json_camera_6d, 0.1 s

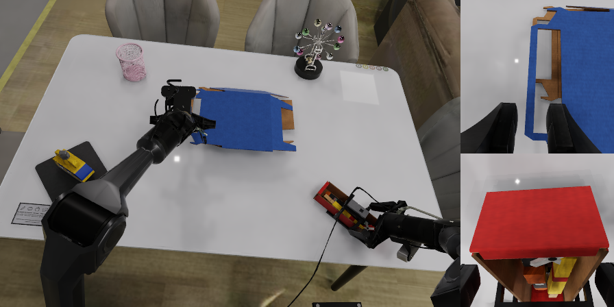R 364 177 836, -45 2 89, -73 56 -39, 87. L -120 -89 835, -5 -17 99, 100 7 6, 22. Camera 814, 9 -51 -86
{"right": {"position": [0.364, 0.177, 0.836], "rotation": [0.508, 0.828, 0.238, -0.733, 0.560, -0.386], "gripper": 0.087}, "left": {"position": [-0.120, -0.089, 0.835], "rotation": [0.076, -0.984, -0.162, 0.996, 0.068, 0.059], "gripper": 0.022}}

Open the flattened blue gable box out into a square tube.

{"right": {"position": [0.379, 0.164, 0.789], "rotation": [0.518, 0.812, 0.270, -0.716, 0.584, -0.382], "gripper": 0.088}, "left": {"position": [-0.120, -0.097, 0.840], "rotation": [0.083, -0.980, -0.180, 0.996, 0.073, 0.059], "gripper": 0.022}}
